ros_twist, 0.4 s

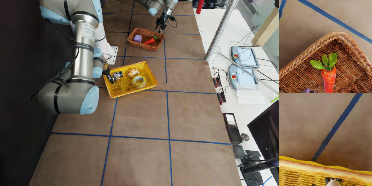R 133 -346 49, 14 9 -99, -55 84 0, 60. L 517 243 135, -41 -23 -88, 49 -87 0, 59. Camera 425 -1136 1004, -4 57 -82, 100 6 -1

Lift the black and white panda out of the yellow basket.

right_twist: {linear: {x: 0.001, y: 0.000, z: 0.001}, angular: {x: 0.00, y: 0.00, z: 0.00}}
right_gripper: {position: 0.019}
left_twist: {linear: {x: 0.000, y: 0.001, z: -0.003}, angular: {x: 0.00, y: 0.00, z: 0.00}}
left_gripper: {position: 0.059}
